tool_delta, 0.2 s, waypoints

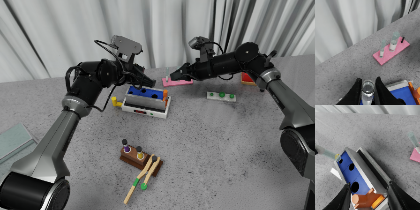R 66 522 515, -78 55 28, 60 57 56, 37. L -58 490 509, 37 57 74, 88 4 -47, 13. Camera 657, 0 80 60, 100 0 0

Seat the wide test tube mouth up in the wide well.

R513541502488509476501 L525509480497508496487
